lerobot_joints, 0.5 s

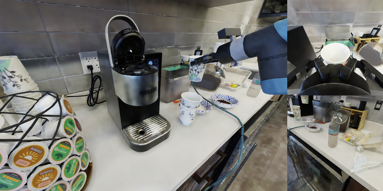R joints -182 -80 117 -190 -95 2, 654 88 277, 89 -12 -45, -14 -99 0, 79. Camera 343 615 397, 73 -49 -47, -56 -83 0
{"j1.pos": -182.0, "j2.pos": -80.2, "j3.pos": 117.1, "j4.pos": -190.4, "j5.pos": -95.4, "j6.pos": 2.4, "grip.pos": 93}

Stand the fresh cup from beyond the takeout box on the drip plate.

{"j1.pos": -156.5, "j2.pos": -77.0, "j3.pos": 120.4, "j4.pos": -196.9, "j5.pos": -107.8, "j6.pos": 8.3, "grip.pos": 93}
